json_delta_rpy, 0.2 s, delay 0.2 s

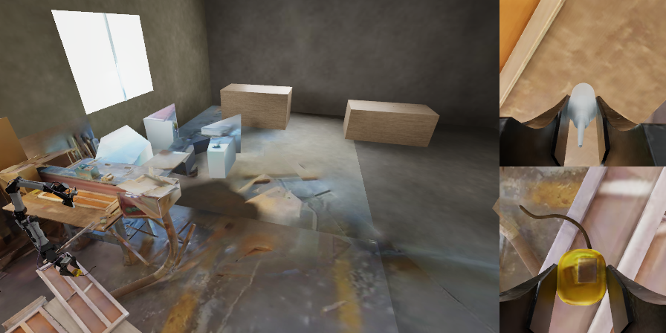R 29 -757 43, 40 -71 -58, -90 -43 -9, 51. L 336 -3 95, 45 -30 -84, -56 -83 -1, 27. Camera -186 -2428 1556, 71 50 -50, 58 -82 0

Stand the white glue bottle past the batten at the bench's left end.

{"right": {"position": {"x": 10.5, "y": 13.2, "z": 2.4}, "rotation": {"roll": -0.3, "pitch": -0.3, "yaw": 2.7}, "grip": 0.41}, "left": {"position": {"x": -0.7, "y": 14.1, "z": 2.0}, "rotation": {"roll": 0.0, "pitch": -0.3, "yaw": 2.0}, "grip": 0.14}}
